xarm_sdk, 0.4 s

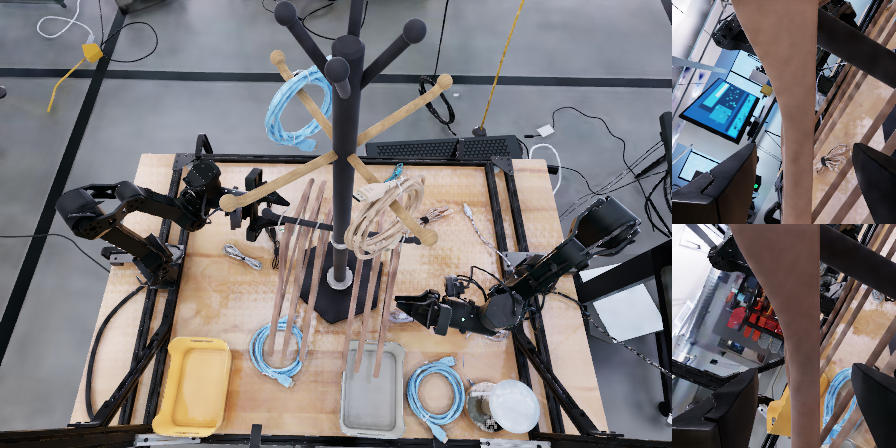R -98 -122 185, 21 98 0, 47 -10 -87, 46. L 107 137 182, -23 -97 1, -48 10 -87, 46. Camera -308 11 1026, 42 1 -91, 2 -100 0
right.set_servo_cartesian([-98.4, -122.1, 184.6, -90.3, -29.0, -11.8])
right.set_gripper_position(491)
left.set_servo_cartesian([106.7, 137.3, 181.7, -89.3, -29.3, 166.5])
left.set_gripper_position(488)

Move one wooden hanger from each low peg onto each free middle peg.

right.set_servo_cartesian([-104.6, -107.8, 179.3, -90.3, -29.3, -11.1])
right.set_gripper_position(489)
left.set_servo_cartesian([114.3, 119.0, 174.0, -89.9, -29.2, 167.7])
left.set_gripper_position(492)
